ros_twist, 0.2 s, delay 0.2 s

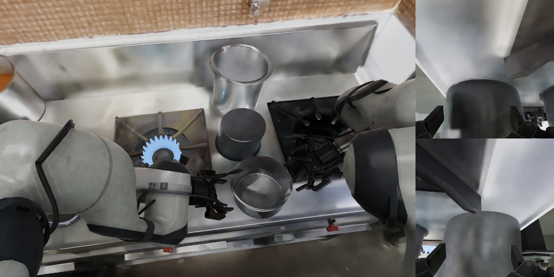R 435 -279 68, -23 75 -62, -96 -27 3, 87. L 390 -71 64, 10 -76 -64, 99 13 0, 88. Camera 124 10 855, 52 -3 -85, -6 -100 0

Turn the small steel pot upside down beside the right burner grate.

right_twist: {linear: {x: -0.002, y: 0.025, z: 0.032}, angular: {x: 0.01, y: 0.01, z: 0.01}}
right_gripper: {position: 0.088}
left_twist: {linear: {x: 0.010, y: -0.025, z: 0.035}, angular: {x: -0.01, y: -0.01, z: 0.00}}
left_gripper: {position: 0.088}
